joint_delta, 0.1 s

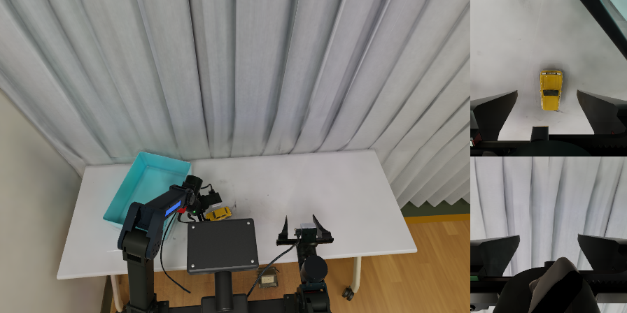R joints -1 4 0 0 1 -2, 246 -249 272, 100 -3 -6, 2 100 -5, 84. L joints -21 118 69 -33 13 50, 352 83 79, 7 -26 -96, 94 34 -2, 84. Camera -81 -19 1134, 56 -3 -83, -5 -100 0

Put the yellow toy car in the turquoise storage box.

L479539524519497479500
